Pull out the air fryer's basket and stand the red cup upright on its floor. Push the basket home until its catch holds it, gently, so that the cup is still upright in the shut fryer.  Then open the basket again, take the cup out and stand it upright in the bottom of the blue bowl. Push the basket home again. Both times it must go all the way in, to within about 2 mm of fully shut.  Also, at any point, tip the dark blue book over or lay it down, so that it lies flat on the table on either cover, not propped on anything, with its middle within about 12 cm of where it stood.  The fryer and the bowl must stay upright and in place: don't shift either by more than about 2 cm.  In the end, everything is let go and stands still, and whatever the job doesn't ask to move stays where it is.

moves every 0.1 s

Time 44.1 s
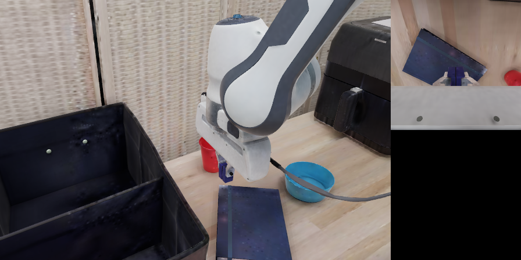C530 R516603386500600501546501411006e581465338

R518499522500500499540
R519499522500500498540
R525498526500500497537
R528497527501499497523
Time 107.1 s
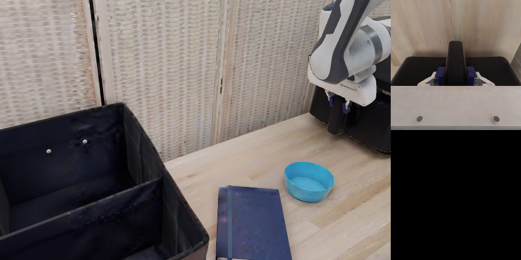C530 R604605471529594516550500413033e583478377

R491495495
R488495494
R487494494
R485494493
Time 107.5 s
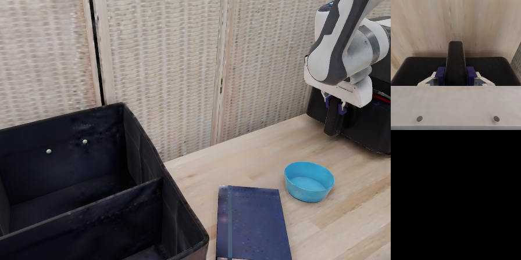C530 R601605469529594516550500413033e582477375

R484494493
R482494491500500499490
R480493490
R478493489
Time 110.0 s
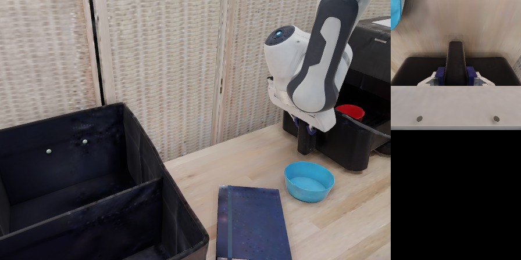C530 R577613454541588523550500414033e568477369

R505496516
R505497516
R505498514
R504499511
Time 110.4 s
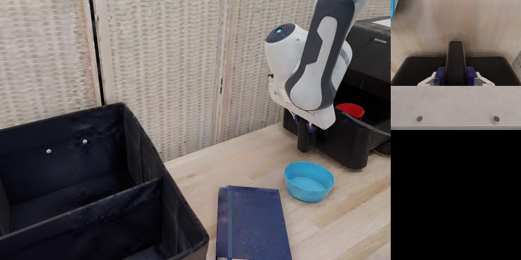C530 R577612456541588523549500413033e567478369

R503499508
R503499506
R503499505
R502499503
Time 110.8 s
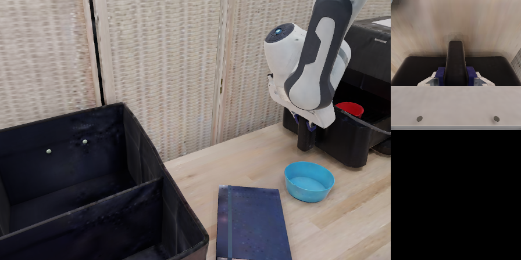C530 R578612458541588524550500413033e567479370

R502499502
hold
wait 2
R501500500500500500523
R501500499500500500523
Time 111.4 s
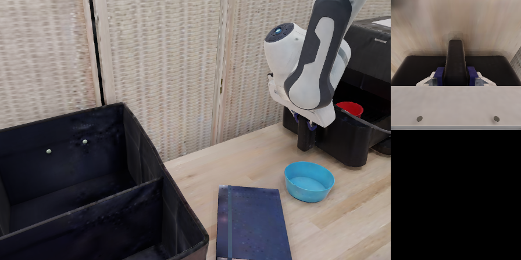C530 R578611459542588524550500413044e567479370

R501500499500500500519
R499504494
R498507490
R497508488
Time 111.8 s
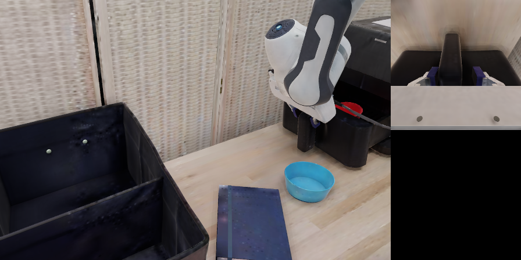C530 R579610461542587525550501414055e567479370

R497508488
R495496487499500501521
R492485485499500501521
R489471483497501502511
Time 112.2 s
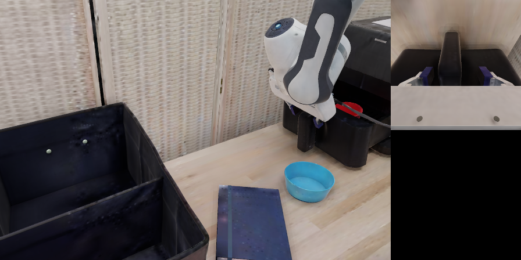C530 R579608462543587525550500413075e568478369

R486460480495501504500
R497454488490502508500
R509453496486503512500
R521466506485503513460
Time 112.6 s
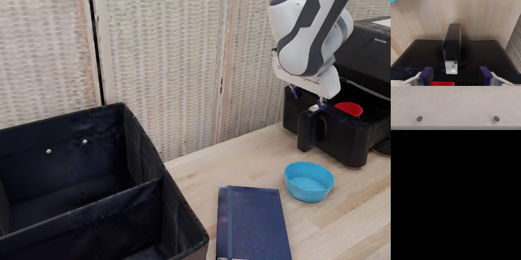C530 R579596462541590517548495413075e575473364

R529478513487503512460
R530491516489503509475
R520501511491502506494
R514510509492502504500
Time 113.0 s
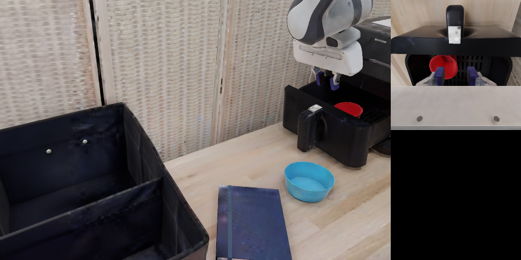C530 R592586468529595505547490412037e581472365

R509517507493502503500
R508520507493502502500
R508520506494502502500
R507519505494502502500
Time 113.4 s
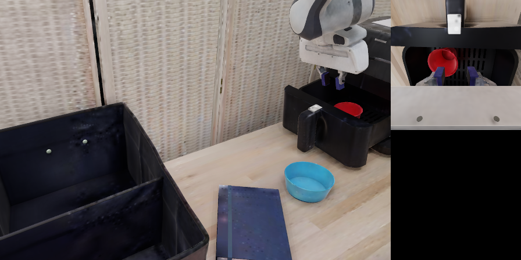C530 R596588471527596500547487413037e580474369

R505517504495502502500
R503515502496502502500
R502514501496502501500
R501513501496502501500
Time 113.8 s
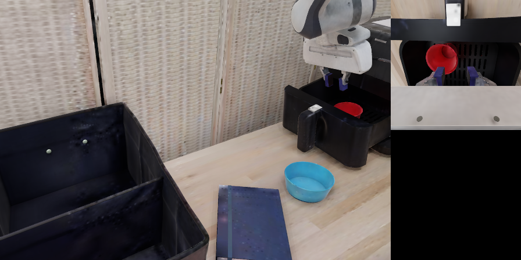C530 R599589473525597497546485413037e579476372

R501513501496502502500
R500513500497502502500
R498513498498502501500
R496513497
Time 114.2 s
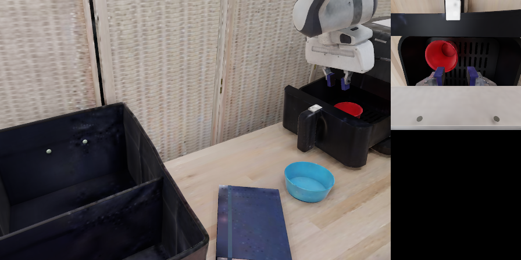C530 R601590474524597495546484413037e579477374

R494512496
R493512496
R494511496
R494511495
R496510496
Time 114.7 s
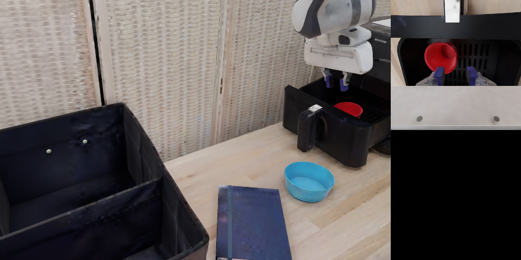C530 R600591474524597495547484413037e579477374

R497509496
R497508497
R497507497
R497507497
R496507497
R496507497
R496507497
R497507497
R497507497
R498506497
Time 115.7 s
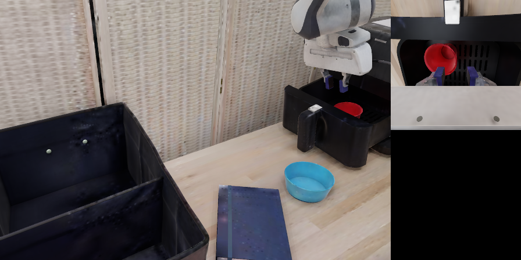C530 R600592474524597494546483413037e579477375

R498505497
R498505497
R498505498
R498505498
R498505498
R498505498
R498504498
R498504498
R499503498
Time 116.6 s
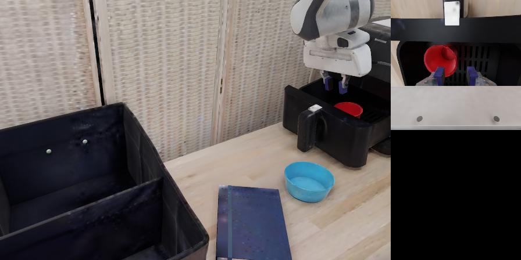C530 R600592473524597493546483413037e579478375

R499502498
R499501499
hold
hold
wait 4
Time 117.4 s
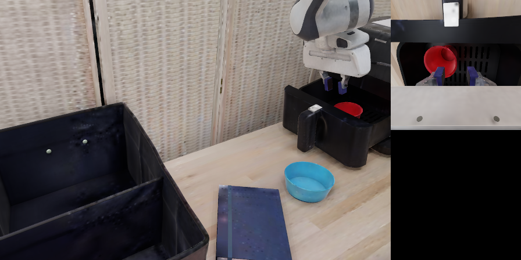C530 R599593473524597493545483412037e579478375

hold
hold
R505518499e497506508
R514550497e492519524
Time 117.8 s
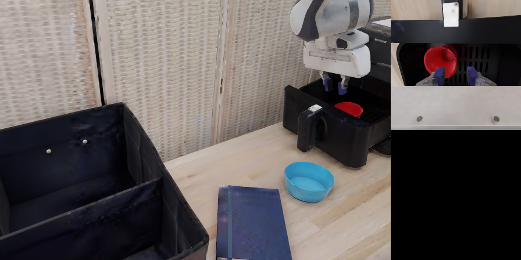C530 R599593473524597493545483412037e579478375

R519565496e490525532
R518556496e491523528
R512536498499497499500
R504513501500497500500
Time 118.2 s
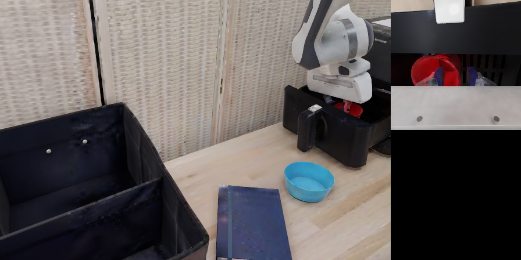C530 R605611471524597491543481412037e576484384

R498498504501497501500
R497492505501497502500
R498492504501497501500
R499493502501497501500
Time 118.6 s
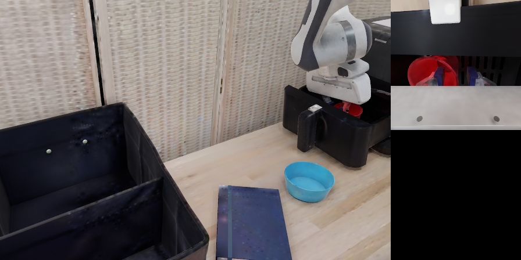C530 R604611472524597492543482412037e576485384

R499494501501497501500
R499494501501497501500
R499494501501497501500
R499494501501497501500
R499494501501497501500
R499494500
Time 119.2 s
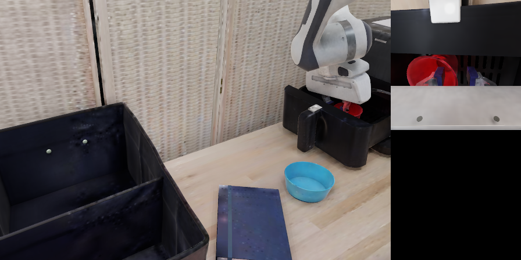C530 R604611472524597493544482412037e576485384

R500495499
R500496499
R500497498
R501498498
